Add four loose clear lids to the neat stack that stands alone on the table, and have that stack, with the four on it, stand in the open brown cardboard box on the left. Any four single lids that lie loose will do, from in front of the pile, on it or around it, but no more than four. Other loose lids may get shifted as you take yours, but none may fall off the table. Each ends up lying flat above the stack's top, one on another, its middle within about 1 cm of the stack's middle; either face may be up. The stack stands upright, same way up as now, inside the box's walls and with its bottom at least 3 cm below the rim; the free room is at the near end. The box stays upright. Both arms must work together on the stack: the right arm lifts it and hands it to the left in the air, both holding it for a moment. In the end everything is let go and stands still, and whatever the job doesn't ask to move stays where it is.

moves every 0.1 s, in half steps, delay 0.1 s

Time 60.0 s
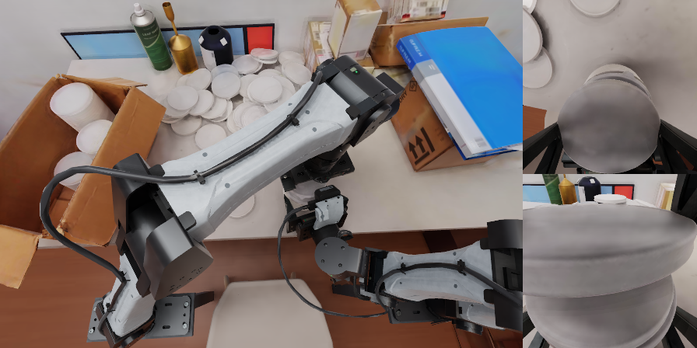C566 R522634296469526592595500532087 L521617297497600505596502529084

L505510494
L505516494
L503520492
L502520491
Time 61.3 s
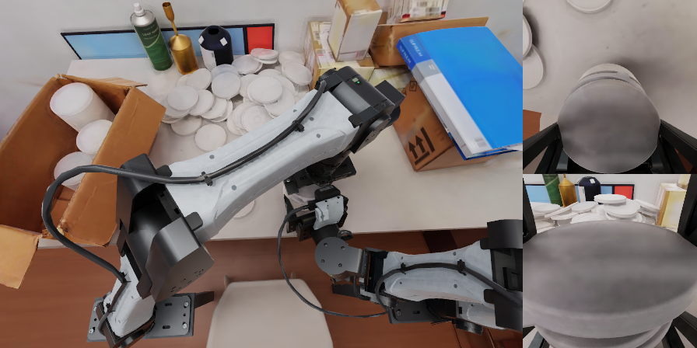C566 R522634296469526592595500532087 L523620296497600506595501530084

L498498503
L499496502
hold
hold
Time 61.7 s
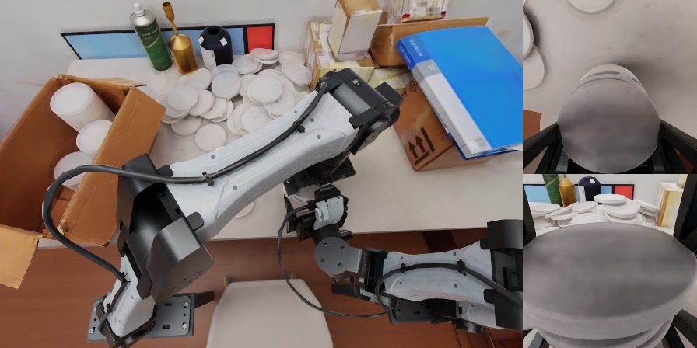C566 R522634296469526592595500532087 L523620296496600506595501531084

hold
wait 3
L500498500500500500515
L500498500500500500515
L500498500500500500510
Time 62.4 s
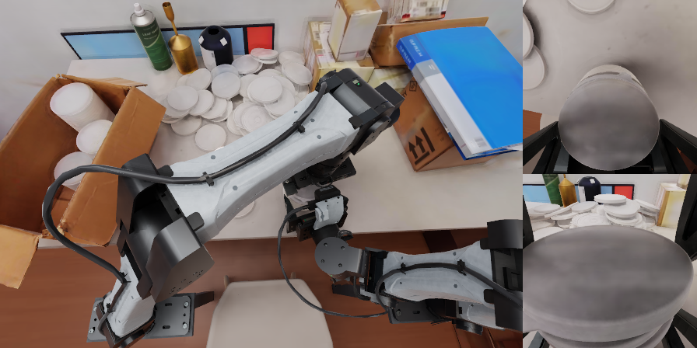C566 R522634296469526592595500532087 L523620296496600506595501531097

hold
hold
hold
L499470504504500495500
L497442508507500490500
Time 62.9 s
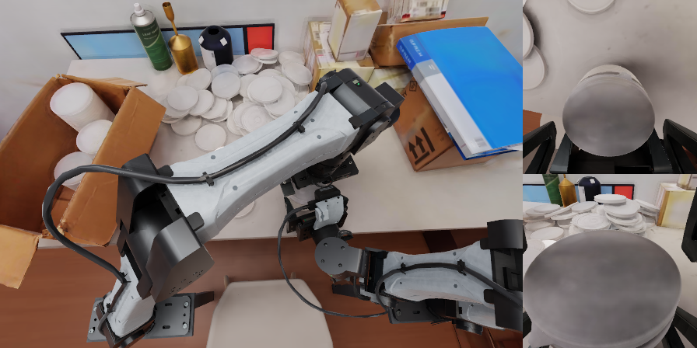C566 R522634296469526592595500532087 L523620296496600506595502531097

L471438515506500492500
L445444523505500494500
L422450524502500497500
L406470524498502503500
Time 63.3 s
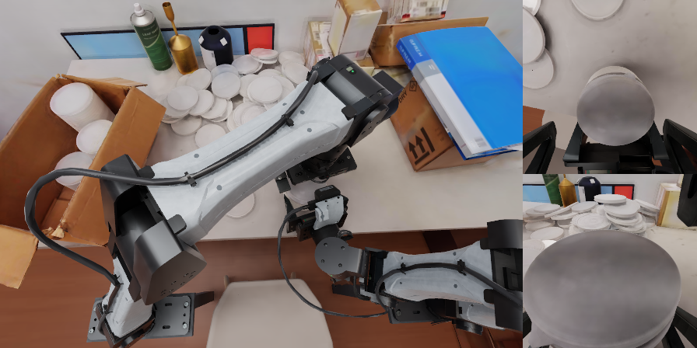C566 R522634296469526592595500532087 L517614298498600507595500532097

L404488520495504506500
L405502516494506508500
L432498511496506505500
L440508512500506503500
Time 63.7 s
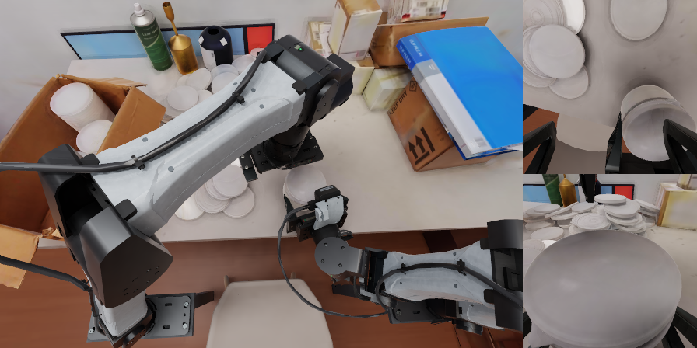C566 R522634296469526592595500532087 L502615301492600502594507533097

L442524514500506503500
L429540514499506504500
L445526513499506504500
L450526510500506503500
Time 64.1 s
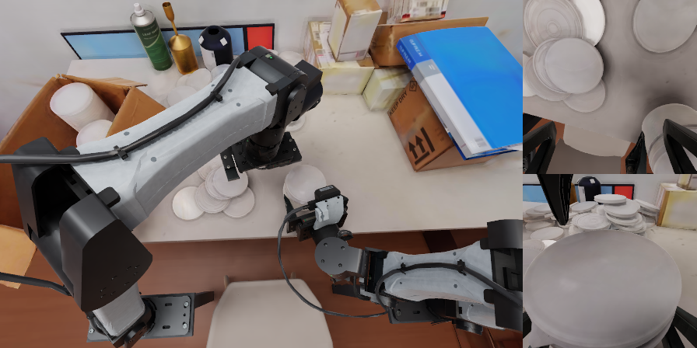C566 R522634296469526592595500532087 L494622303489599501594510533097

L456528512502506501500
L451532508
L454528508
L464516508500504500500
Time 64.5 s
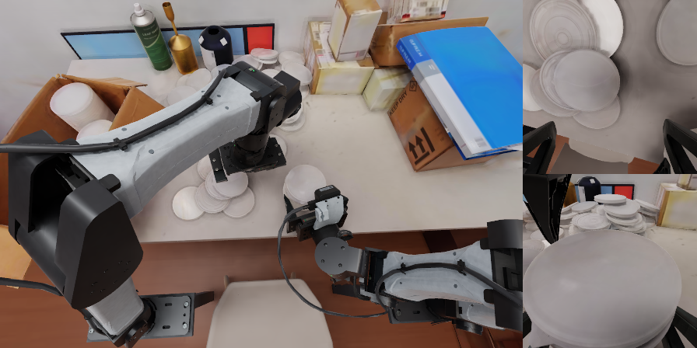C566 R522634296469526592595500532087 L488629305487599500594512532097

L470508507
L474506508
L476506505
L479502504503502500500
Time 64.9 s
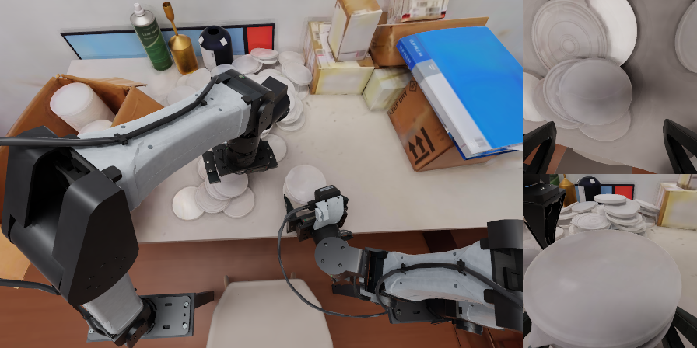C566 R522634296469526592595500532087 L485633305487599499594513531097

L481500505
L481500505
L478502506
L482498504
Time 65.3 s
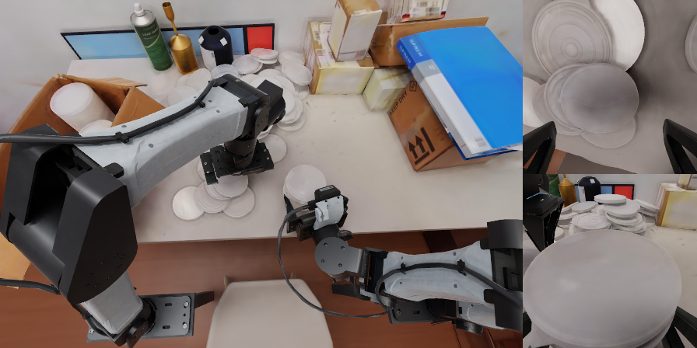C566 R522634296469526592595500532087 L483635306486599499594513531097

L485492504
L490488503
L492488504
L492488504
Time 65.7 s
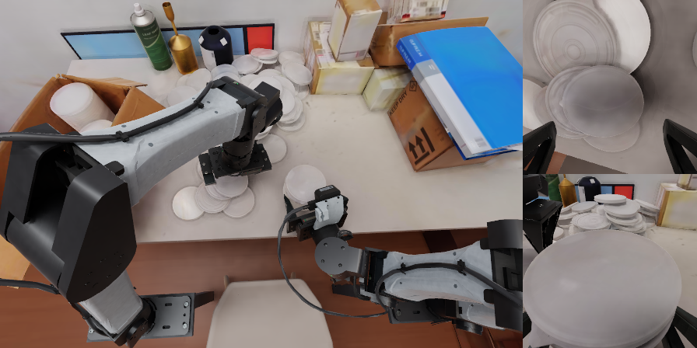C566 R522634296469526592595500532087 L483635306486599499594514531097

L492488504
L492490504
L496494502
hold
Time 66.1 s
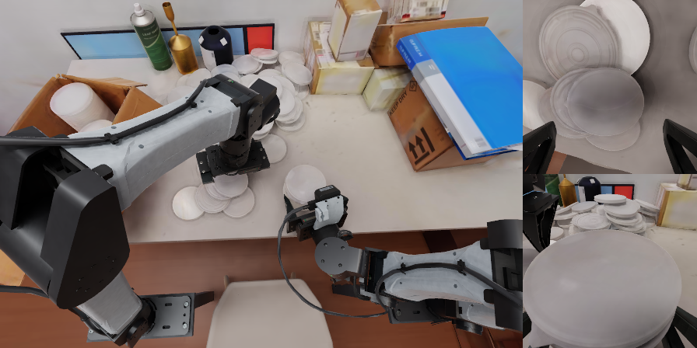C566 R522634296469526592595500532087 L482634306487599501594512531097

hold
hold
L496514502495500504500
L493526502494500505500
L492528504492500507500
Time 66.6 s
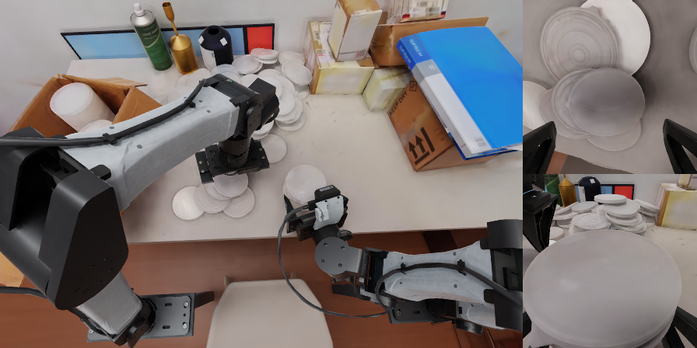C566 R522634296469526592595500532087 L481634306487599501595512530097

L494536501491500506500
L496542499490500507500
L495544496490500507500
L495542494490500507500
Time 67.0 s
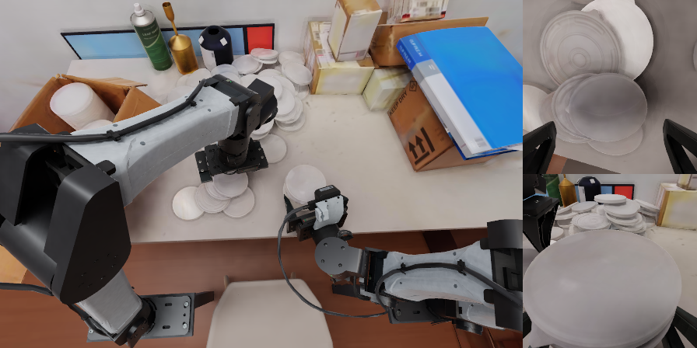C566 R522634296469526592595500532087 L481636307486599500594513530097

L495542494490500507500
L495542494490500507500
L495544494490500507500
L495538494490500507500
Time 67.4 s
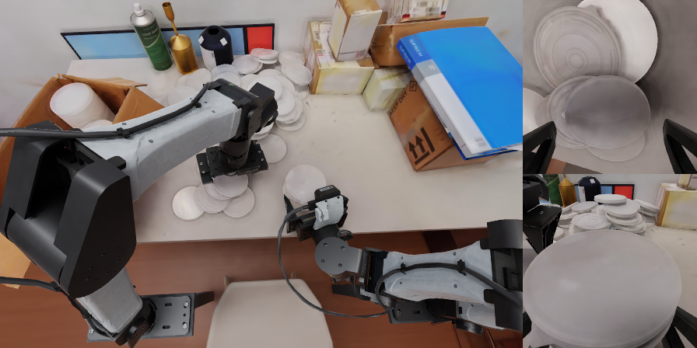C566 R522634296469526592595500532087 L481638307486599499594514530097

L495532494491500506500
L496528495491500506500
L496526495491498506500
L496526495492498504500
L496526495492498504500
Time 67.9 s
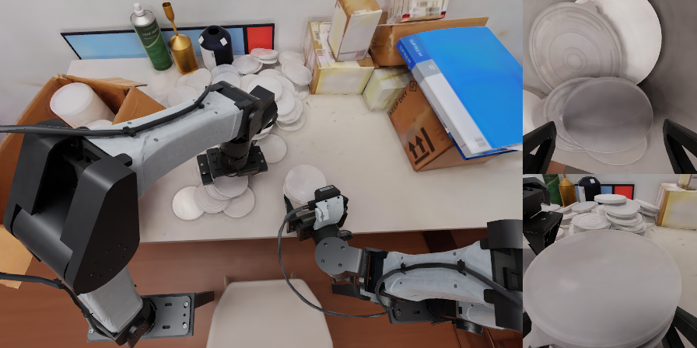C566 R522634296469526592595500532087 L480640307485599497594515529097

L498520496495500504500
L500512497
L501504498
hold
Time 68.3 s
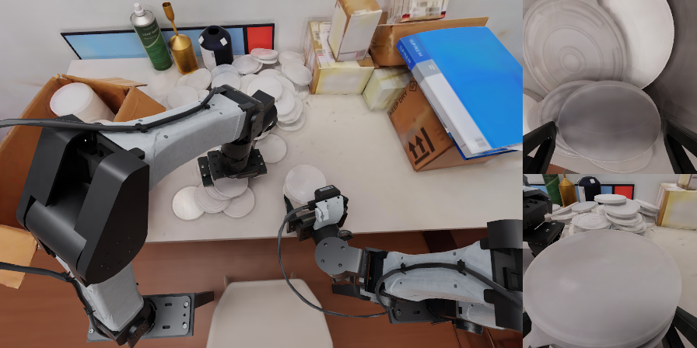C566 R522634296469526592595500532087 L480642306483598495594518529097

hold
L500502500500500500493
L500502500500500500493
hold
hold
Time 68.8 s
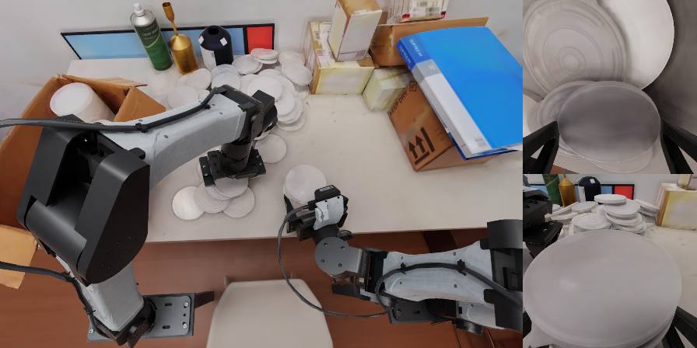C566 R522634296469526592595500532087 L480642306483598495594518529091

hold
hold
L501500498500500500484
L501500498499500502484
L500500500500500500491
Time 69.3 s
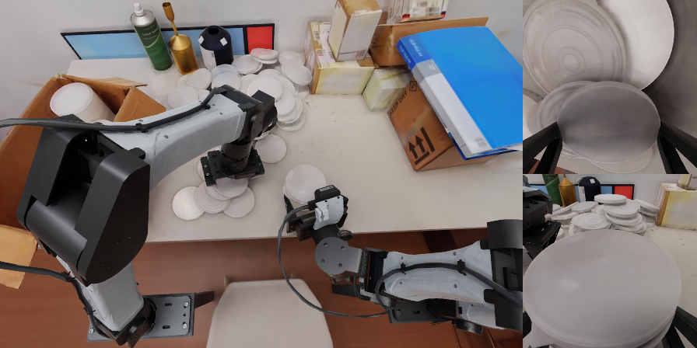C566 R522634296469526592595500532087 L480642306483598495594518529085

L500500500500500500491
L500498500500500500491
L504474498
L510446497
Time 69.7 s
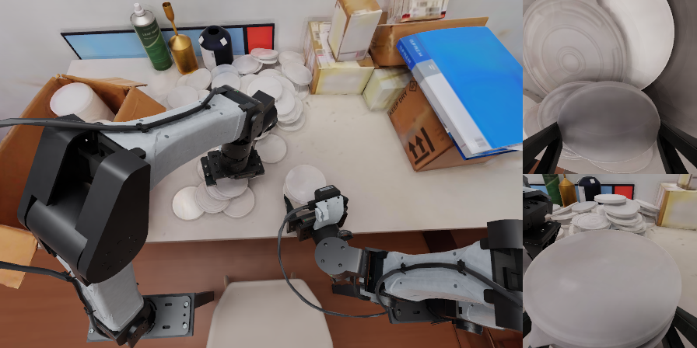C566 R522634296469526592595500532087 L480642306483598494594518529084

L528408499504500495490
L553376510511498488490
L576366505514498478490
L591364499516496472490
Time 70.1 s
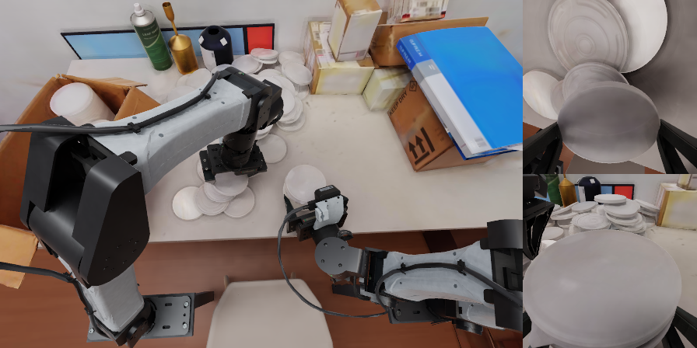C566 R522634296469526592595500532087 L483629304481598492594521527084

L605378487513494470490
L617390478513494470490
L613430473509492474490
L605470471503492482490
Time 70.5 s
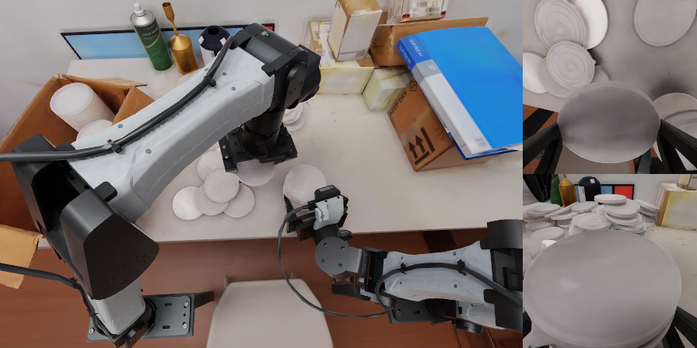C566 R522634296469526592595500532087 L500612302494600500596506527084

L594494469498490489490
L564496478497492490490
L562490482500492490490
L560486483501492488490
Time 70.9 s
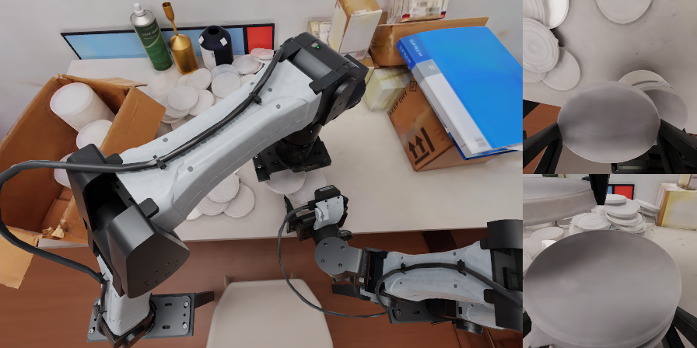C566 R522634296469526592595500532087 L512613298495600498596505527084

L563490483500492490490
L556492480499494492490
L540500490500494493490
L527504498500494493490
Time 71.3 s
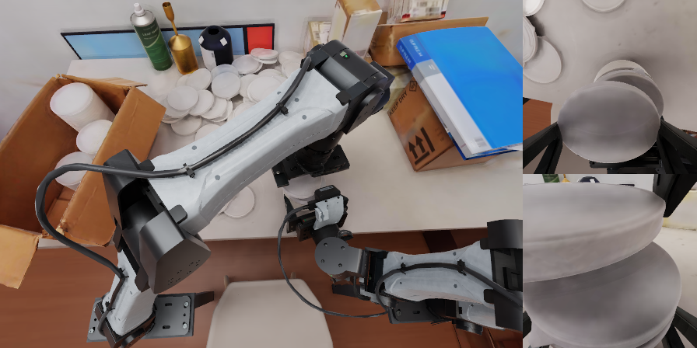C566 R522634296469526592595500532087 L519614296497600499596503528084

L520506500499496494490
L517506500499496494490
L516508499
L514508498
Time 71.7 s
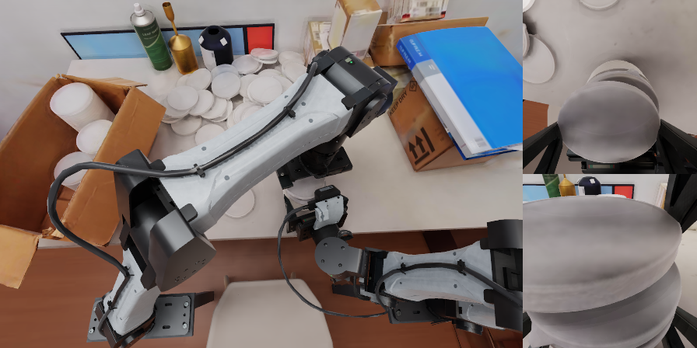C566 R522634296469526592595500532087 L520616297497600499596503529084

L512512497
L511518496
L511516496
L508512493
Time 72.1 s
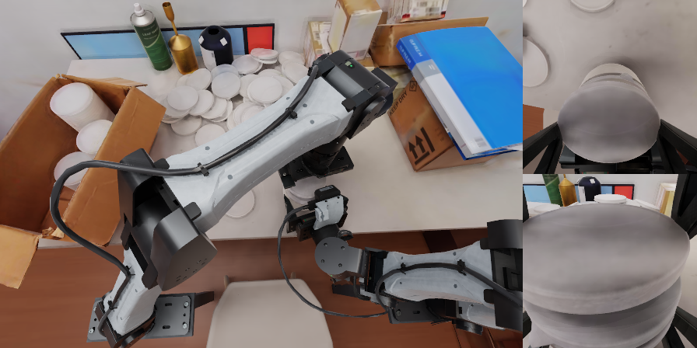C566 R522634296469526592595500532087 L522618298498600500595501530084

L506506492
L506502492
L506500492
L508500493
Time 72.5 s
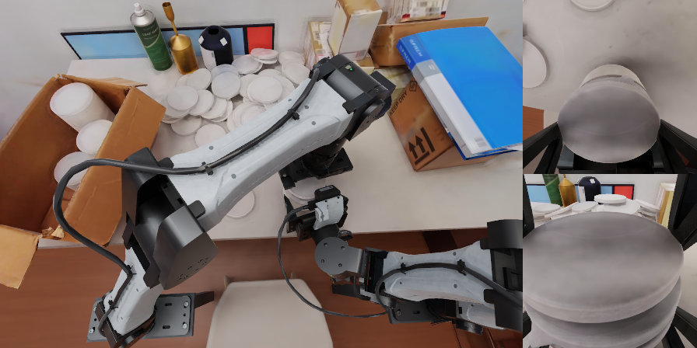C566 R522634296469526592595500532087 L522619297498600499595502530084

L506500492
L506498492
L505498494
L504498495
hold
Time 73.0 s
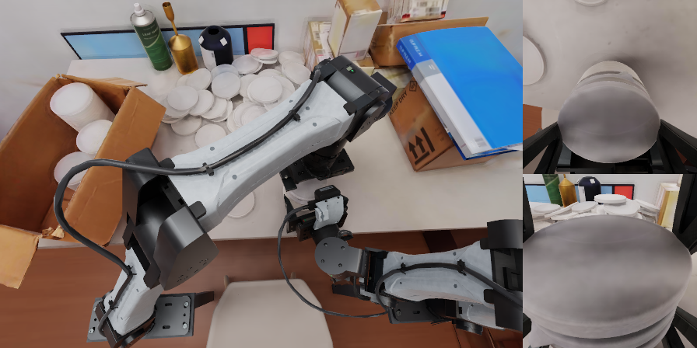C566 R522634296469526592595500532087 L523619297499600498595501531084

hold
hold
hold
L500498500499502502515
L500498500499502502515
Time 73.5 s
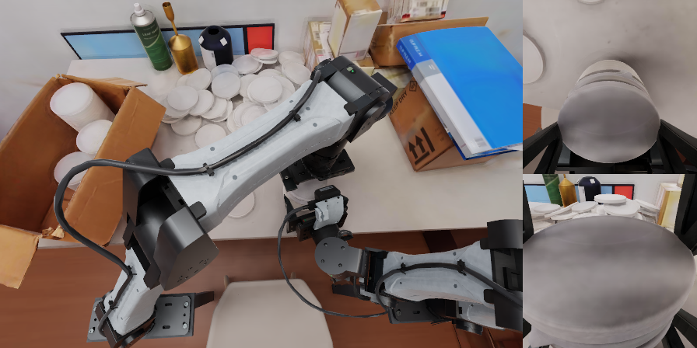C566 R522634296469526592595500532087 L523619296499600498595501531086

L503498502500502500510
L505496504
L503494502
L502496501
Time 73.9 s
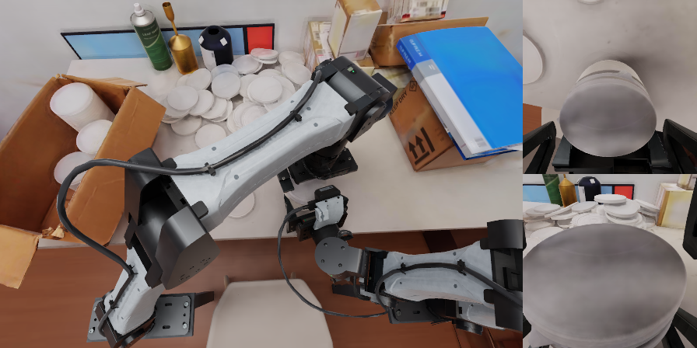C566 R522634296469526592595500532087 L523619297499600498595501531097

hold
hold
R500494500 L499500504498500499500
R500488500 L498502509498500496500
R500486500 L497502508
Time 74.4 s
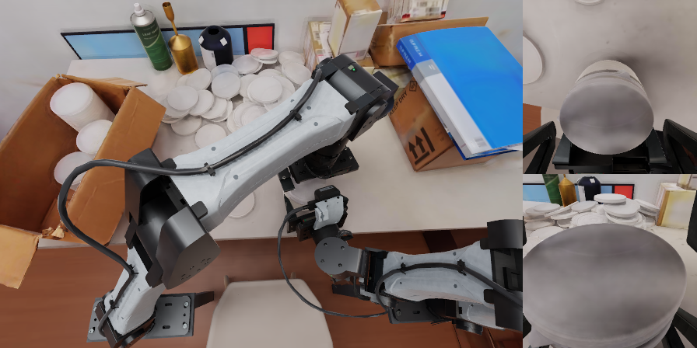C566 R523635296470527591595498532087 L523619297499600498595501530097

R497474500 L496502505
R496470502 L495502504
R496472502 L494502505
R494470501502500507490 L494502505
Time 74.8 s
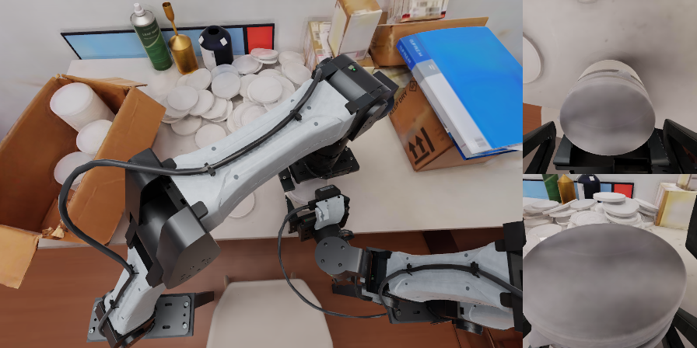C566 R523633296470527591595498532087 L523619296500600497596501530097

R494470501 L494502505
R493470502501500506490 L494502505
R493468502502500507490 L495502504
R490464503502500507490 L494502501
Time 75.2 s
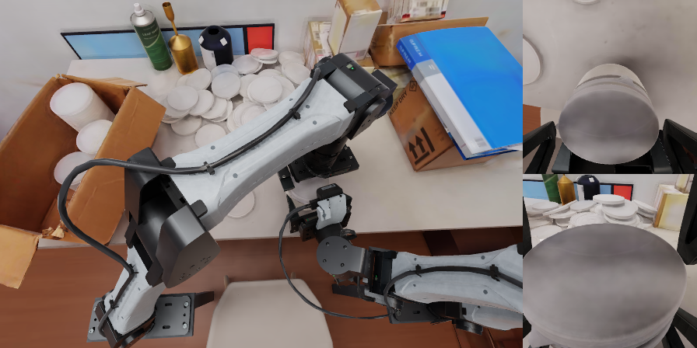C566 R524631295470528591595497532087 L523619297500600497595500530097

R490466503502500507490
R489464504503500510490
R486462505503500510490
R488464503503500510490
